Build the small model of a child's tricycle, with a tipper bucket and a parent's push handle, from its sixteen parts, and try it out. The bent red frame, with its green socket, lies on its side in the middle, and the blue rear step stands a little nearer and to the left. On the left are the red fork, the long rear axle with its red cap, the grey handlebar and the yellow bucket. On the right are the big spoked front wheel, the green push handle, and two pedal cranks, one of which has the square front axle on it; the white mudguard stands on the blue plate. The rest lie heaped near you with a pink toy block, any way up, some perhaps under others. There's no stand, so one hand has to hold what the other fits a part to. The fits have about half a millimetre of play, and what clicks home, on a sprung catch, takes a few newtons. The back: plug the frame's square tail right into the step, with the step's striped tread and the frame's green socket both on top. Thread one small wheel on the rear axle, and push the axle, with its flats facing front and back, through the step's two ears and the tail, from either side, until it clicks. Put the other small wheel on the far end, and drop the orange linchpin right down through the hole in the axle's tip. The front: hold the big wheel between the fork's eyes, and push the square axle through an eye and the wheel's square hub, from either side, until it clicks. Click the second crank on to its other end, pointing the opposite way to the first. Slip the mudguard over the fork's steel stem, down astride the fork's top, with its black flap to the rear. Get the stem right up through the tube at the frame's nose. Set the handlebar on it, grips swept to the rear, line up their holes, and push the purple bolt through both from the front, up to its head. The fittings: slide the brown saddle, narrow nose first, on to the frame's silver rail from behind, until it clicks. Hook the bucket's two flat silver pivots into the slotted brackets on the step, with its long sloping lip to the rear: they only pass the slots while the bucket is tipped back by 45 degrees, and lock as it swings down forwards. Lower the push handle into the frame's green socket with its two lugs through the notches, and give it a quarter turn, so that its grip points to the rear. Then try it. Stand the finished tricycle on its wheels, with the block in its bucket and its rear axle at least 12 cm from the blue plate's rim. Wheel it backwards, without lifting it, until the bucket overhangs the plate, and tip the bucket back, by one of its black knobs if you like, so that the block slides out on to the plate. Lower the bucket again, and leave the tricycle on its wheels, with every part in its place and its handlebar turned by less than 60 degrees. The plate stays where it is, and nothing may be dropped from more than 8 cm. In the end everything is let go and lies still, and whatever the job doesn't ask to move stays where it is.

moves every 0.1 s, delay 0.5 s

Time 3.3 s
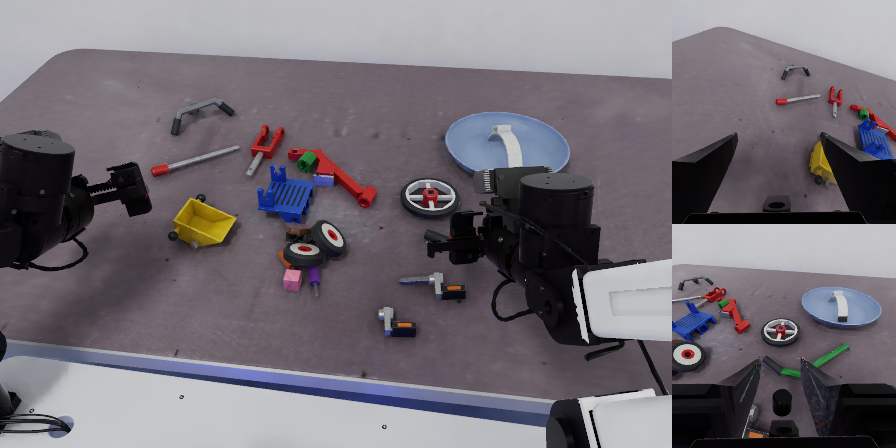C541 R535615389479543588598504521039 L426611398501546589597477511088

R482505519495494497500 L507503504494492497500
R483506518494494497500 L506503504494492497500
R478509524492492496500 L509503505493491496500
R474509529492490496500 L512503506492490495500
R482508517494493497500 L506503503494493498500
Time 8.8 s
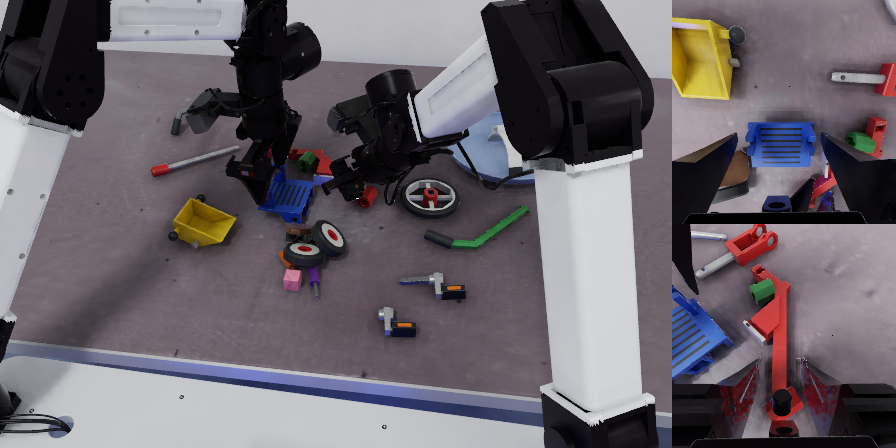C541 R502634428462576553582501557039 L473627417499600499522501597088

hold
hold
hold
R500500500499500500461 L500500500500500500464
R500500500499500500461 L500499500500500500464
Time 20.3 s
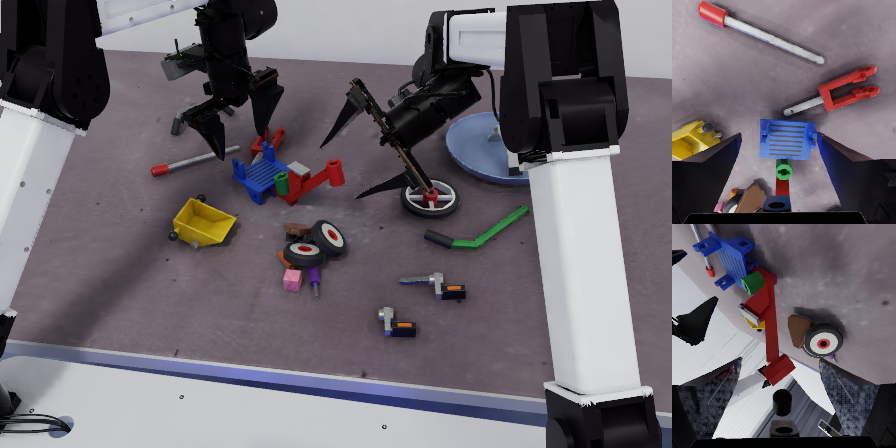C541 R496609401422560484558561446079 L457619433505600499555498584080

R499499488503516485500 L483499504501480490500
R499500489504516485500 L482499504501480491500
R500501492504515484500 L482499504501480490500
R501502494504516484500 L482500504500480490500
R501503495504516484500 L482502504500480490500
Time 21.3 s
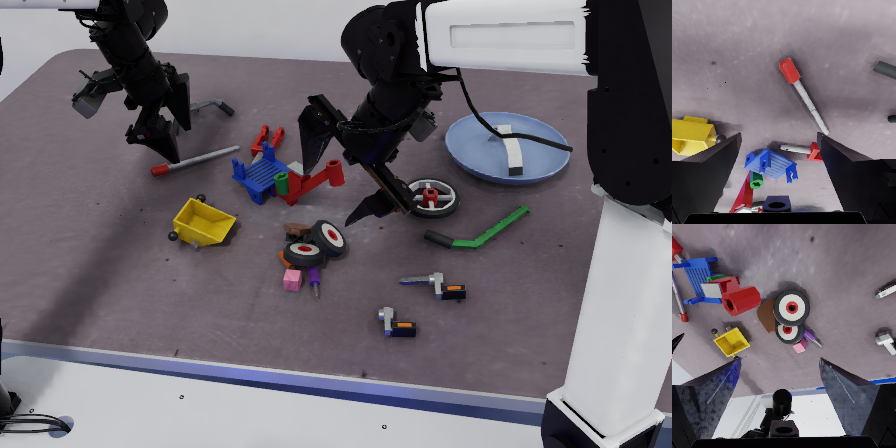C541 R493608385460590515559538428079 L437620434528596508496493600080

R502509504504516484500 L481507505501480491500
R502509506505516485500 L482508505501480491500
R503505505504511490500 L490503505501487493500
R503506507504511490500 L499498504502494496500
R502508510504511489500 L504496503502499497500
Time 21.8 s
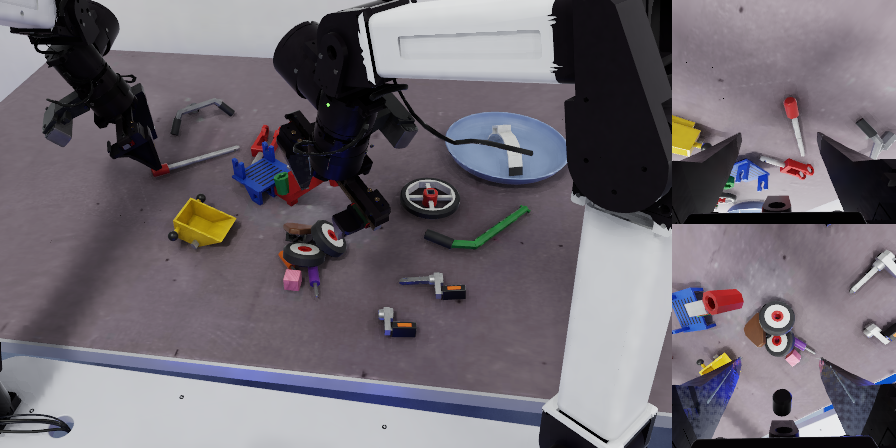C541 R492612384489596524552527419079 L427624435536592516464498593080

R503509509503510489500 L504496502
R503506506503508492500 L504497501
R504503507503507493500 L503497501
R503503507503506494500 L502497501
R503504506502505494500 L501498501
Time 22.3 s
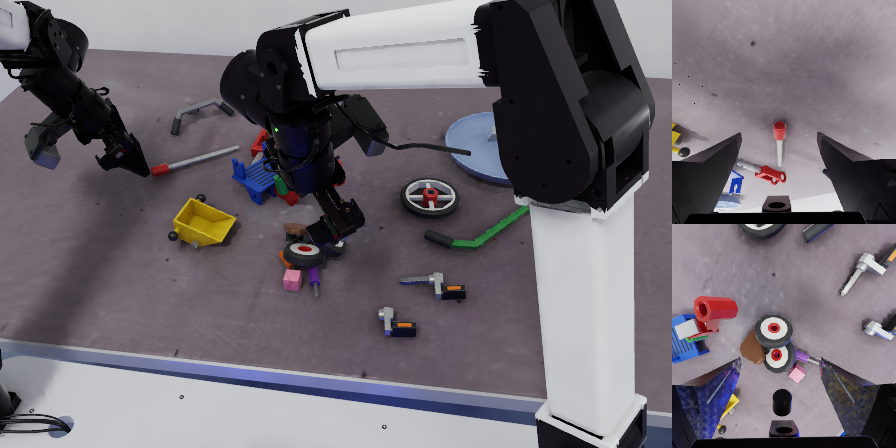C541 R491617387512595529542521412079 L421627435538590523447500585080

R502503505502505495500
R503503505502505495500
R503502504502505495500
R503501503502503496500
R503499501502502498500
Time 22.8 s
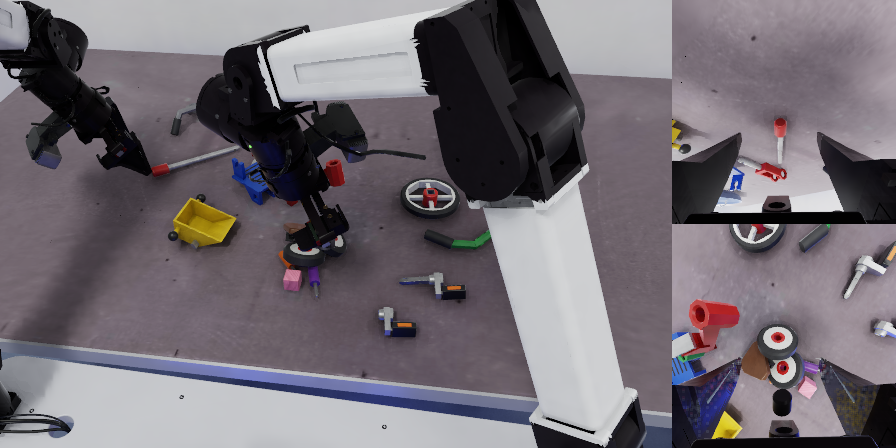C541 R491620389524593529537519409079 L422627435540589523448501585080

R503498501
R503498501
R503498501
R503498501
R502498501
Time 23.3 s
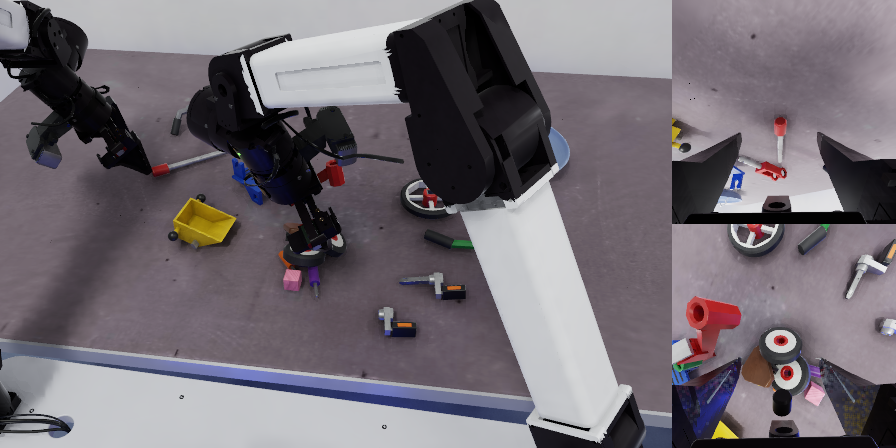C541 R491622391530591529534518408079 L422626435540589524448501585080

R501498500
R501499500
hold
hold
hold
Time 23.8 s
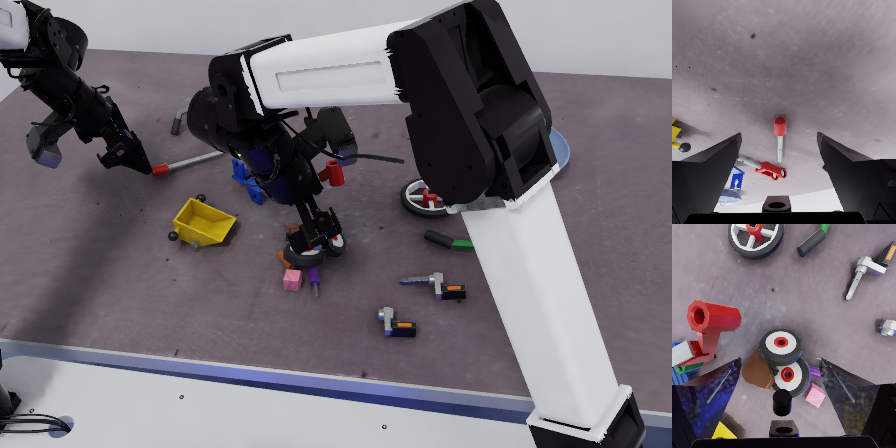C541 R491622391530591530533519408079 L422626435540589524448501585080

R503508502501500499500 L504507502500500500460
R505515504502500499500 L507512504500501500460
R504517506503500500500 L509515504499501501475
R502512507 L506513502499501501494
R502509507 L504511502
R502508505 L503510502
R502508504 L503511500
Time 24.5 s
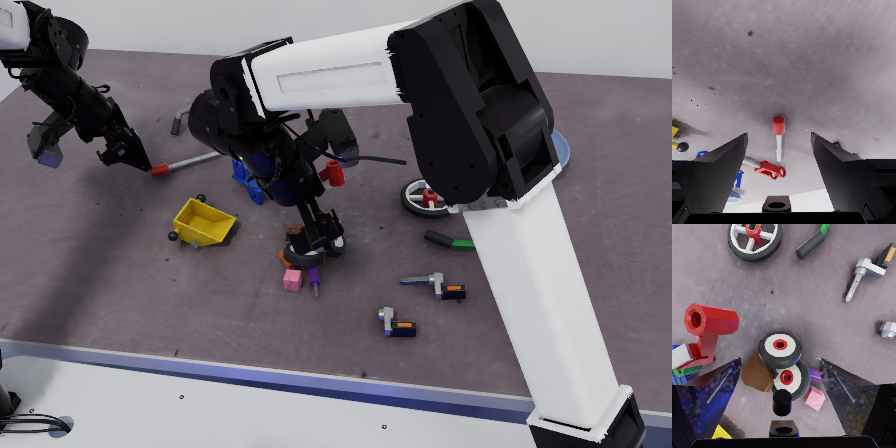C541 R492625391532590531533520408079 L423628437540588524448500586044

R502508504 L502511500
R502509504 L502511500
R503509504 L502511500
R502507504 L501509499
R500504503 L500507498
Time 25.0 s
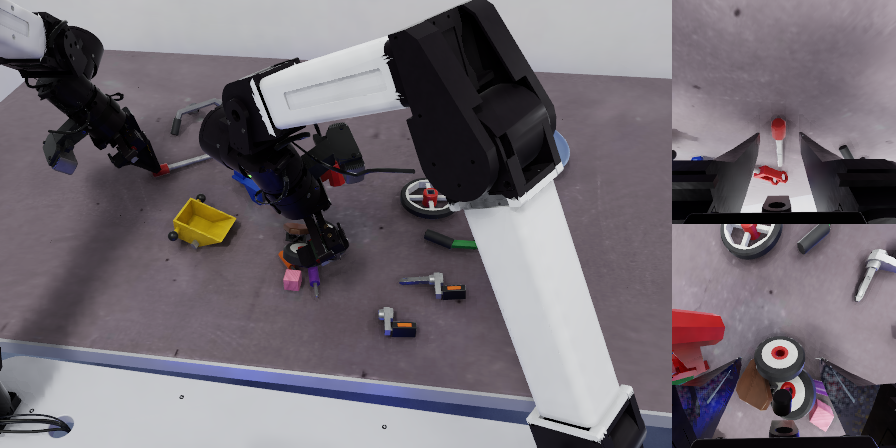C541 R494629393531589532532522408079 L426631438541588524449500586042

R500502501 L500506498
R500502501 L500505498
R499502501 L499505498
L499505498
L499504498
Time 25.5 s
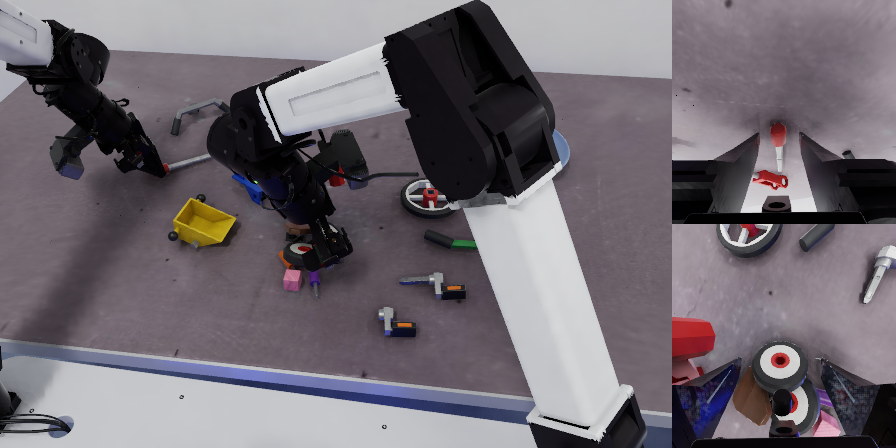C541 R495631394531589532532522408079 L427633439541588524449500586042

L500502499
hold
hold
hold
R500500500500500500462 L500500500500500500465
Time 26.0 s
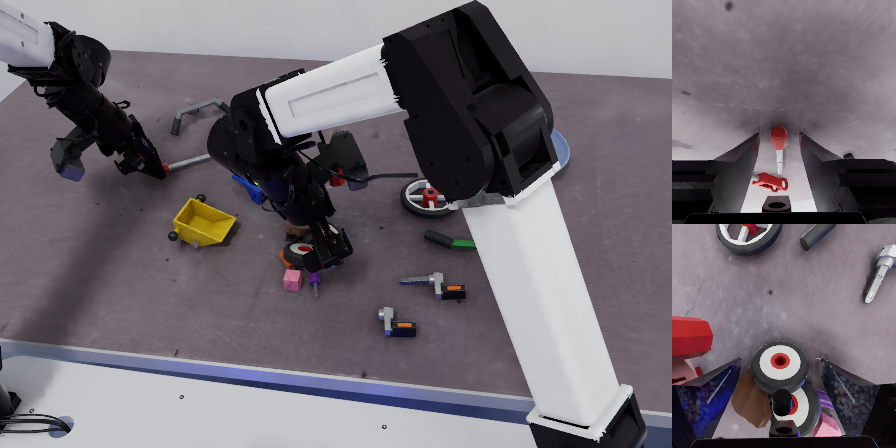C541 R495632394531589532533522408079 L426634438540589524449500586042

R500500500500500500462 L500500500500500500465
R500500500500500500477 L500500500500500500480
R500500500500500500488 L500500500500500500492
R500500500500500500488 L500500500500500500492
R500500500500500500488 L500500500500500500492
hold
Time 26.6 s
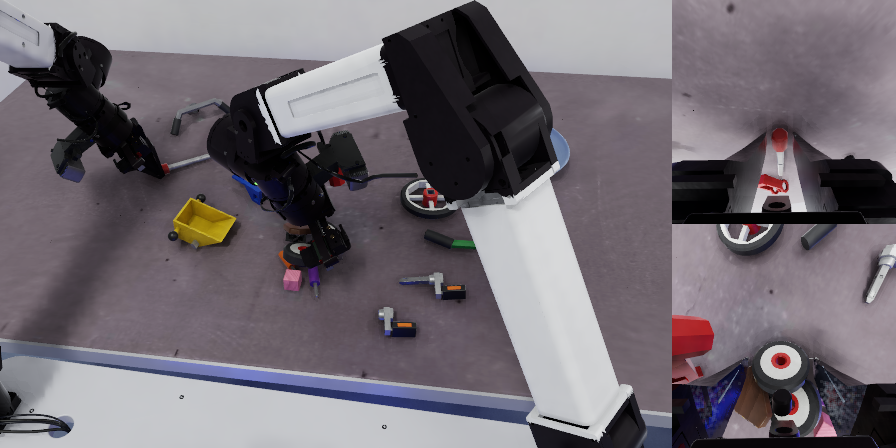C541 R495632394531589532533522408055 L426635438540589524449500586015

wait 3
R500485499 L500486499
R500469499 L501472498
R497455491500498504490 L513465489506501499490
R495450484499496507490 L524466479511502498490
R492454485497494509490 L529476476512503497490
R492461489496493509490 L527483480513502497490
R493468491496494508490 L522487484512501497490
R494471499497493510490 L524490483513501497490
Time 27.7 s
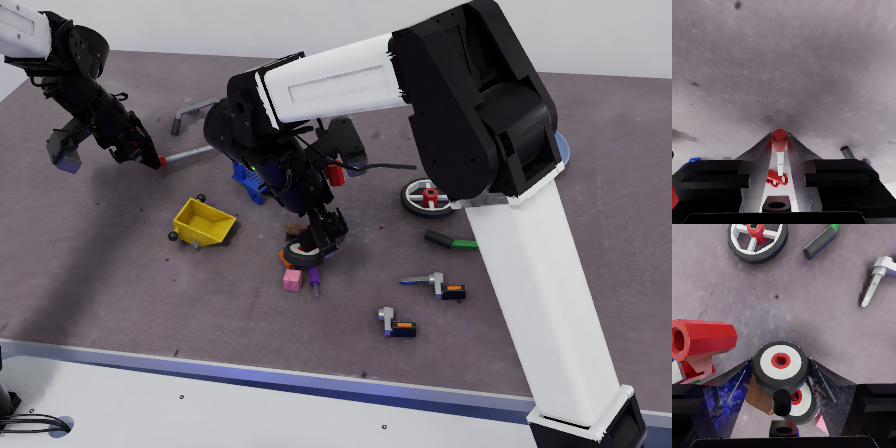C541 R494622394530589533533523408055 L427627437539588526448497586016

R493473506497492512490 L526493481514502497490
R493478508498493511490 L524494483513502497490
R493485517497492512490 L524497485514501497490
R492490527497490514490 L526501484515501497490
R494495522498492511490 L518500490511501497490
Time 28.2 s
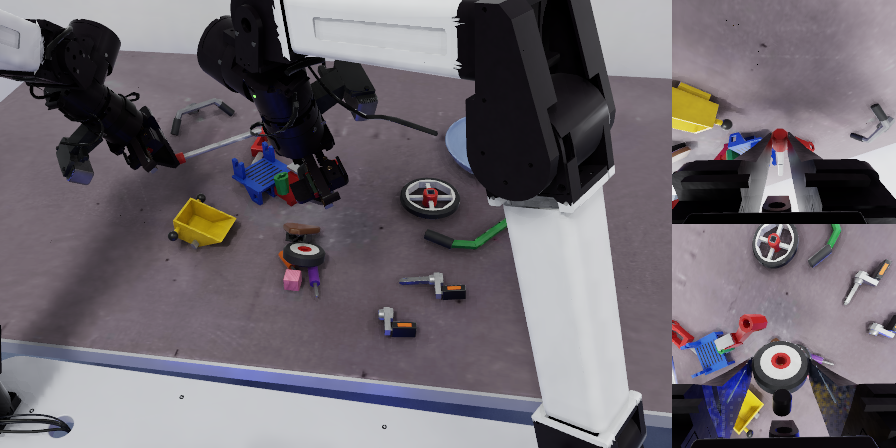C541 R490603391513593533538526411055 L440621424544581538452485587016

R494502523499493509490 L508494501507500498490
R492507527499492510490 L502492506504499499490
R494509533499493511490 L501494503
R496511534499494510490 L501494503
R494512532500493509490 L501494502
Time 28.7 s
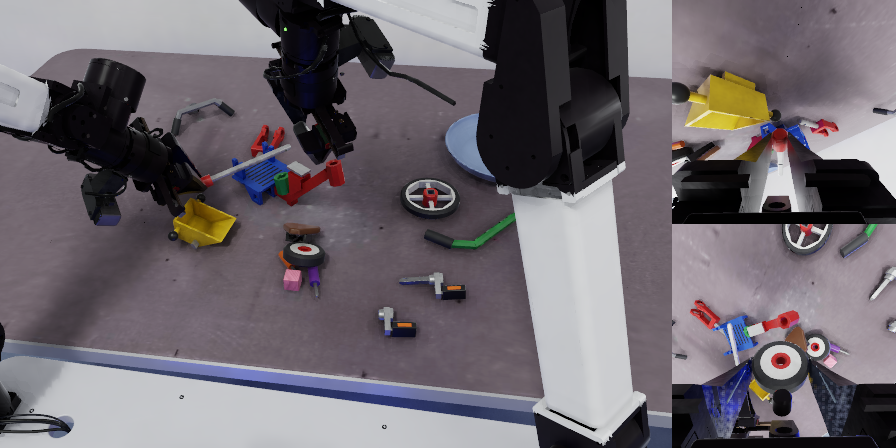C541 R490596401493595530541531414055 L451624413548573549455473585016

R494514530500494509490 L501495502
R495514528500495507490 L501496502
R496512524500496506490 L501497502
R496510519500496505490 L501498501
R496508515500497505490
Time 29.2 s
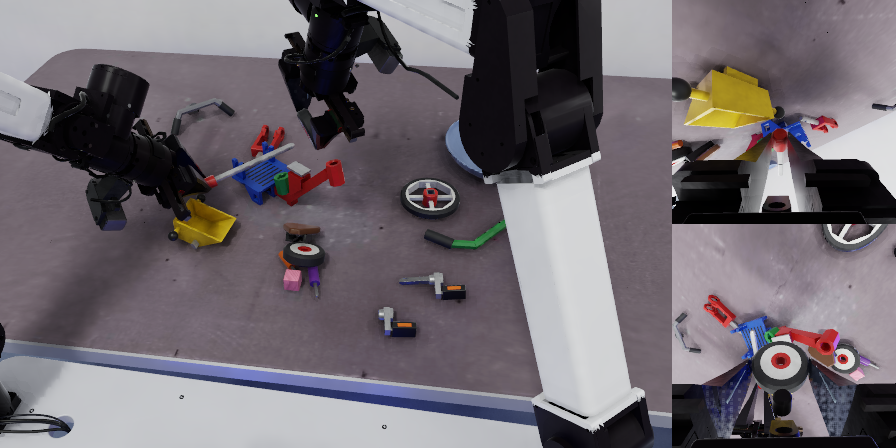C541 R488602415477594527544534417055 L451623414547572551454471584016

R497506512500497504490
R496504509501498503490
R494504505500498503490
R491503504500498503490
R491503504500499503490
